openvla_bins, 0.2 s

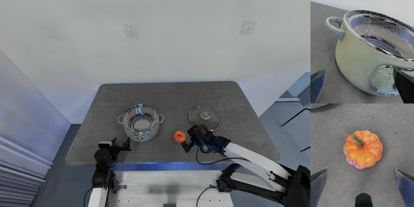R 196 218 781, -34 17 92, 80 -46 38, 87. L -199 213 776, 24 -51 82, 94 -10 -34, 87. Camera 838, -3 -66 -75

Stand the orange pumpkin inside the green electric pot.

127 136 144 128 128 128 255 128 128 128 128 128 128 255
